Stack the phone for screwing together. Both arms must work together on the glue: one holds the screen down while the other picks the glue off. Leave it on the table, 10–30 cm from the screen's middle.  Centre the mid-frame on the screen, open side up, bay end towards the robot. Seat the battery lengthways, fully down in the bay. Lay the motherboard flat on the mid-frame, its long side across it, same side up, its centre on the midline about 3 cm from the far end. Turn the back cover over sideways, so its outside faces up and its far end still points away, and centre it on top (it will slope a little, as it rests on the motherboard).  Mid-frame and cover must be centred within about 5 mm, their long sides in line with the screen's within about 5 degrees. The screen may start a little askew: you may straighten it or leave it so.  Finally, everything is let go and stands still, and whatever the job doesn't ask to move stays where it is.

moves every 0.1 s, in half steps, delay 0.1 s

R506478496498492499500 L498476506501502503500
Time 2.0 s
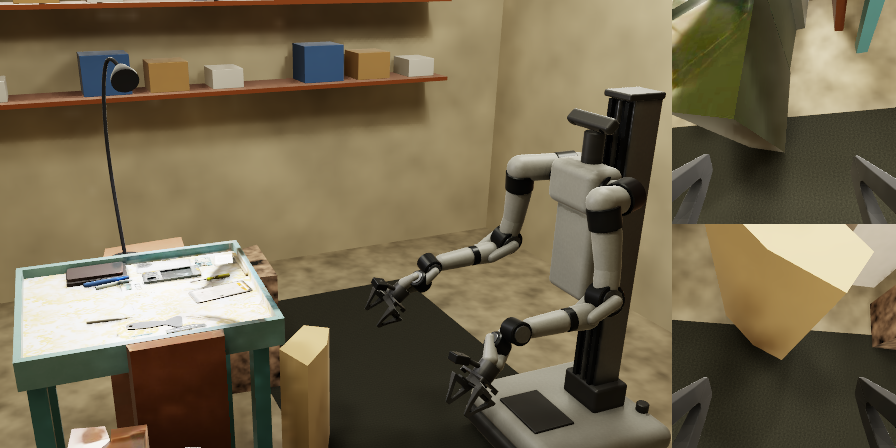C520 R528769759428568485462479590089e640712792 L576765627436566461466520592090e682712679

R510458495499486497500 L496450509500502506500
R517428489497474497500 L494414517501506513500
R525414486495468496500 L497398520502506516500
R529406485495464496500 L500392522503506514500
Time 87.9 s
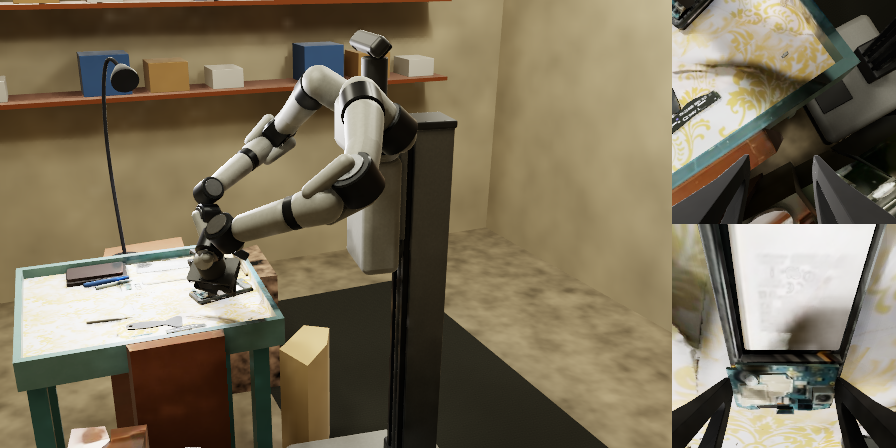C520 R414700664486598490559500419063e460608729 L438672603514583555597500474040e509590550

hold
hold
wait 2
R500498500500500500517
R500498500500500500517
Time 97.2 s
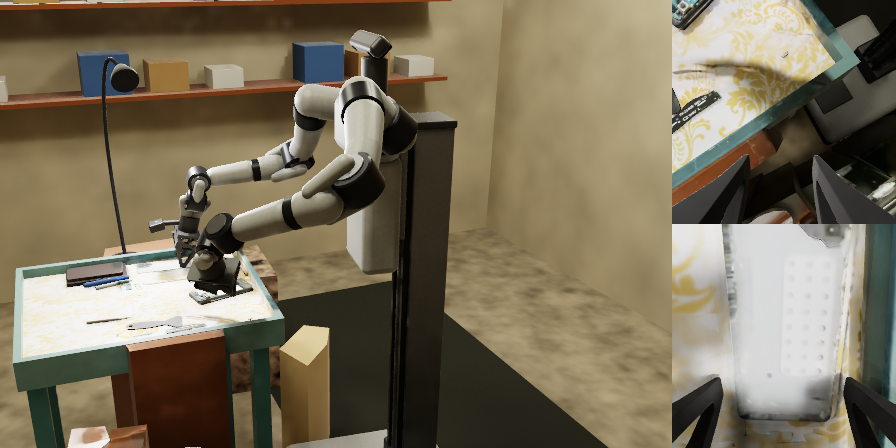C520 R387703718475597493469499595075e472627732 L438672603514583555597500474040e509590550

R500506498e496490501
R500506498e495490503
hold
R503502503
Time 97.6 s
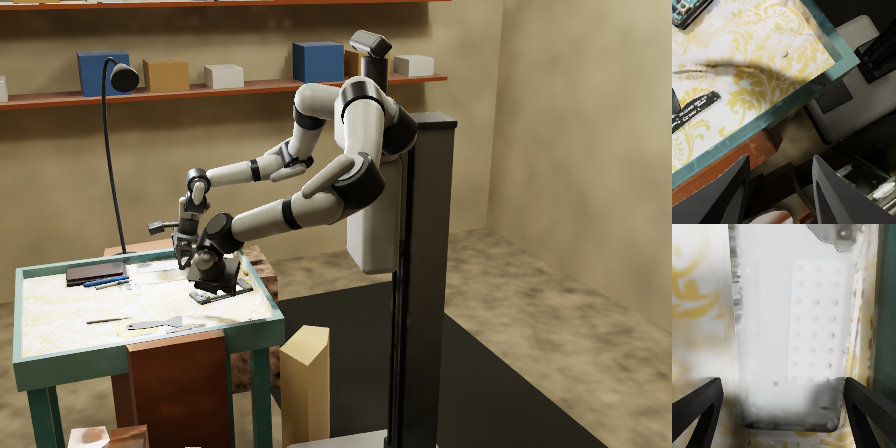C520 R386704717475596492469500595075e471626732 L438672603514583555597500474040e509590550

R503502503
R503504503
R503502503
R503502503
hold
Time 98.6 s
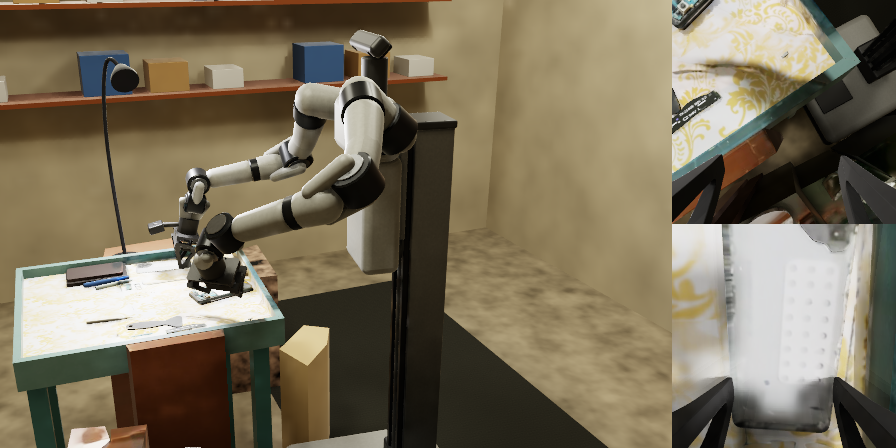C520 R386704718475596492469500595061e471626732 L438672603514583555597500474082e509590550

R500498498500500500491
R500498498500500500491
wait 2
R500476500
R500452500
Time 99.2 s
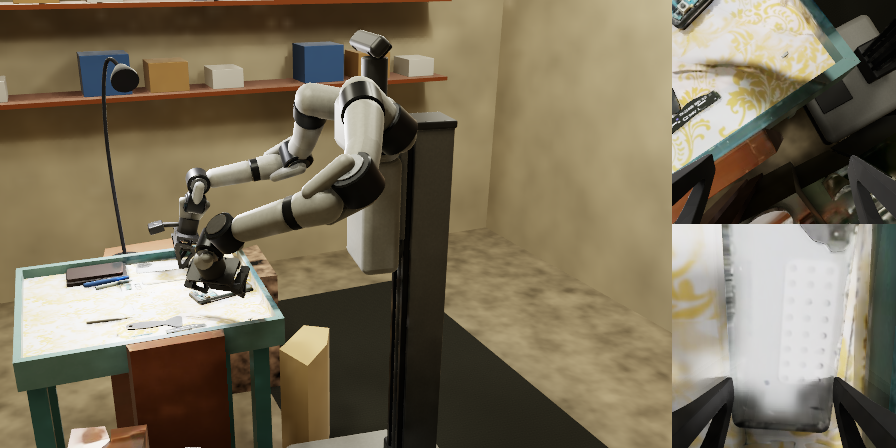C520 R387704717475597492469500595061e471626732 L438672603514583555597500474086e509590550

R501434496494500499490
R506430493491502496490
R518448478480502491490
R530470464473504485490
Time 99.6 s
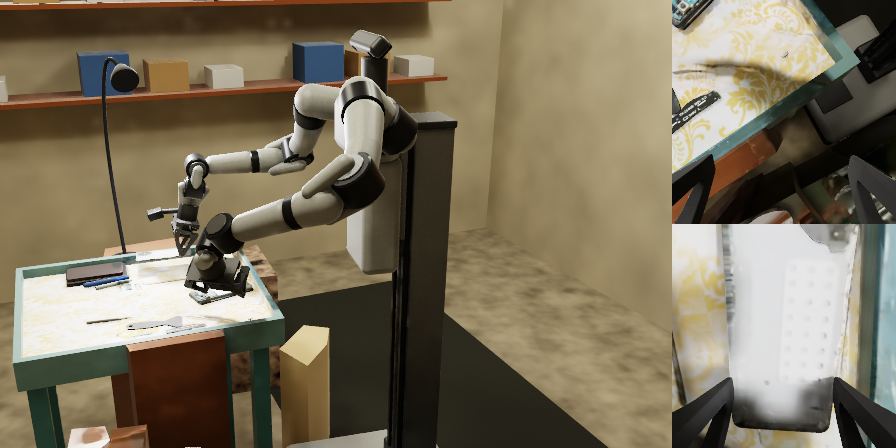C520 R388691715478596485470508595061e472624735 L438672603514583555597500474086e509590550

R540482457468504481490
R537480452466504481490e501486511
R536476447463504482490e500482515
R536480464470506482490
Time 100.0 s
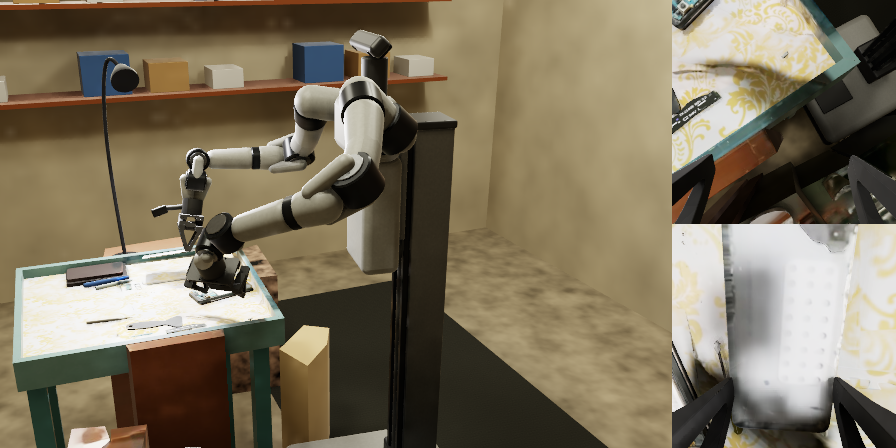C520 R396688705490593464475532591061e473624736 L438672603514583555597500474086e509590550

R529474468469506484490
R532478463467506483490
R539482452464506480490e506494508
R537480452464506480490e505488512
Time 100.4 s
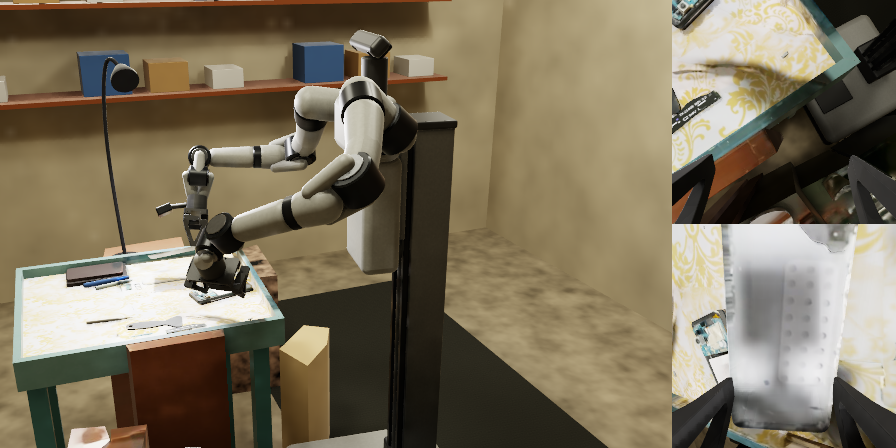C520 R404683696500581441485558580061e474624737 L438672603514583555597500474086e509591550

R534480463470506482490 L498498510504502507500
R531476469471506482490 L493498519509502515500
R537480462468504481490e507488514 L490498531515504522500
R536482458468506481490e507478520 L492496539518504527500
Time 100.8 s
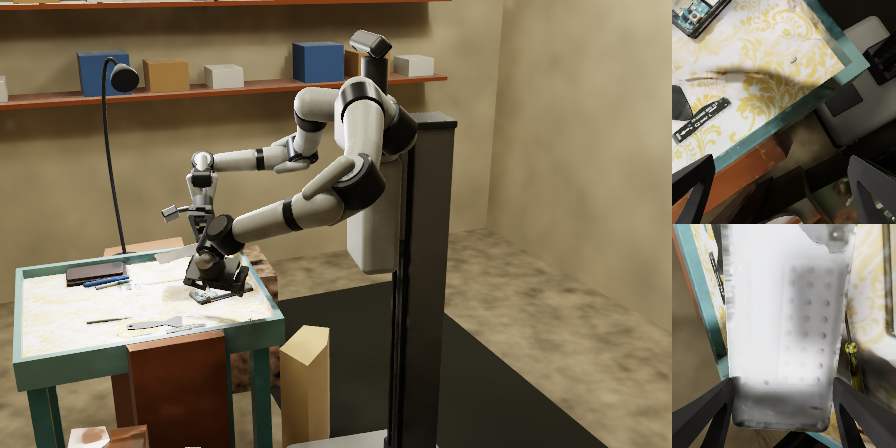C520 R411679687507566425496575566061e476624738 L437671606508580559596510473086e510592550

R535476461468506481490 L491496543519504530500
R529474466469506484490 L493496544519504532500
R537480462468506481490 L491496543519504532500
R540482455464506480490e507486514 L492496546519506530500
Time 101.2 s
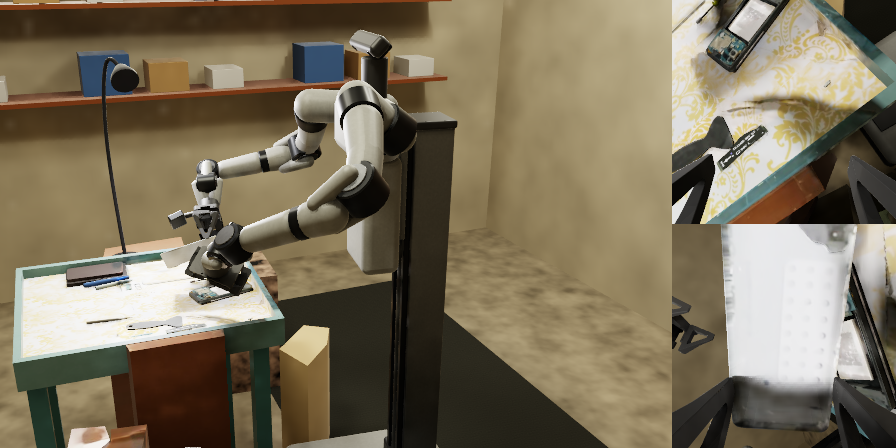C520 R417674679511546412508588547061e477622740 L434671614492572569590535474086e511596550

R538480456466504481490e505482514 L491496545521506530500
R532472463467504483490 L490494549521506530500
R527464459465506485490 L490496549521504530500
R536472456463506482490 L489498545521504530500
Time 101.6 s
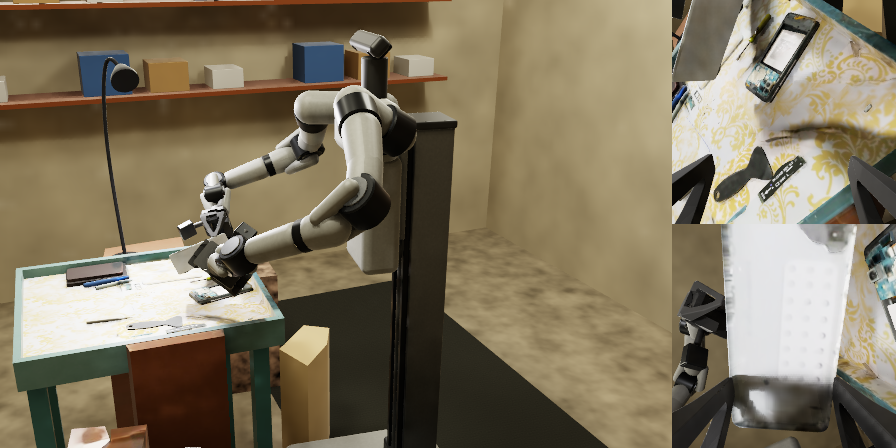C520 R424670671512523403521594525060e479622742 L432669623480559578579557477086e512603551

R542480455466504481490e508498502 L491500543521504530500
R539476454466504481490e503494503 L492500546521504530500
R524476469474502487490 L492498547521504530500
R505476481481504493490 L490496547521504530500
